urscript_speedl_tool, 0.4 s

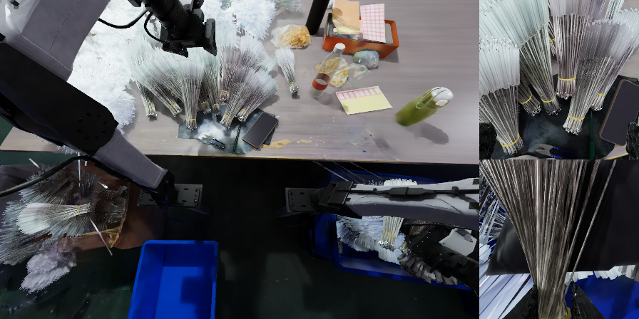R 539 580 -44, 24 92 31, 70 6 -71, 22. L -116 297 447, 24 90 37, 96 -17 -21, 89. Camera 553, -2 92 38, 100 2 0

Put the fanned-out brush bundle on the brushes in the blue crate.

speedl(in_tool([-0.003, -0.001, 0.004, -0.01, 0.01, -0.01]), a=5) # right
rq_move(255) # right
speedl(in_tool([0.000, 0.000, 0.000, 0.00, 0.00, 0.00]), a=5) # left
rq_move(10) # left
